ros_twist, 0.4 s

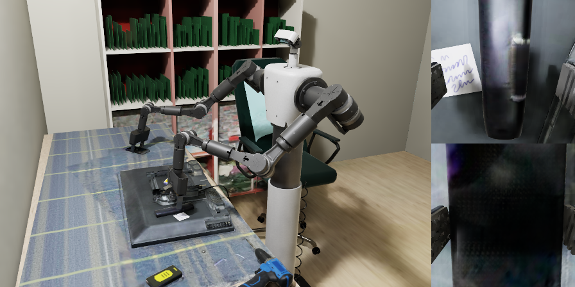R 678 -751 17, 20 -26 -94, -79 -61 0, 77. L 648 179 97, 11 2 -99, 10 -99 -1, 80. Camera 980 1619 903, -32 -88 -34, -94 34 0

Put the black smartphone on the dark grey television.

right_twist: {linear: {x: 0.002, y: 0.002, z: 0.056}, angular: {x: 0.00, y: 0.00, z: 0.00}}
right_gripper: {position: 0.062}
left_twist: {linear: {x: 0.000, y: 0.000, z: 0.000}, angular: {x: 0.00, y: 0.00, z: 0.00}}
left_gripper: {position: 0.080}
